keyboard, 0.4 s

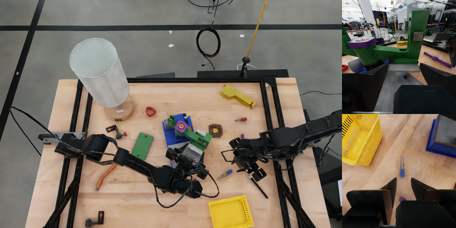R 259 993 196, -41 87 -26, -50 2 86, 30. L 86 955 256, 50 27 83, 85 3 -52, 68. Camera 1049, -1 92 40, 100 1 0

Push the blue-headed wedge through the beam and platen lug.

R> d1 f3 s1 k1 x1 L> x41
